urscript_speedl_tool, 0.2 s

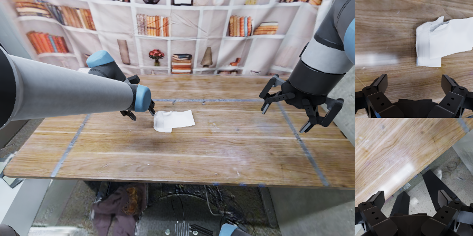R 263 308 279, -1 100 1, 74 2 -67, 85. L -152 525 500, 35 94 2, 94 -35 0, 85. Camera 627, -1 73 68, 100 1 0

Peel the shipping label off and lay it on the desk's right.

speedl(in_tool([0.000, 0.000, 0.000, 0.00, 0.00, 0.00]), a=5) # right
rq_move(0) # right
speedl(in_tool([0.001, -0.001, 0.001, -0.02, -0.01, 0.01]), a=5) # left
rq_move(0) # left
